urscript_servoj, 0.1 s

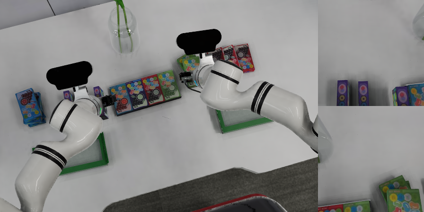R joints 51 112 -126 -50 -151 -58 236, 460 -133 68, 38 -3 -92, -9 -100 0, 45. L joints -49 -108 123 56 144 55 -221, 453 130 76, 37 -10 -92, -4 -100 9, 15. Camera 130 57 1077, 26 -7 -96, -27 -96 0
servoj([0.8985, 1.9633, -2.1976, -0.8756, -2.6338, -1.0208, 4.1258]) # right
rq_move(67) # right
servoj([-0.8520, -1.8894, 2.1450, 0.9846, 2.5064, 0.9651, -3.8656]) # left
rq_move(192) # left

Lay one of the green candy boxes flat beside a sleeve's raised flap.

servoj([0.7993, 1.9613, -2.2581, -1.0799, -2.7202, -1.1192, 4.2325]) # right
rq_move(94) # right
servoj([-0.7378, -1.8684, 2.1488, 1.1627, 2.5122, 0.9786, -3.9143]) # left
rq_move(221) # left
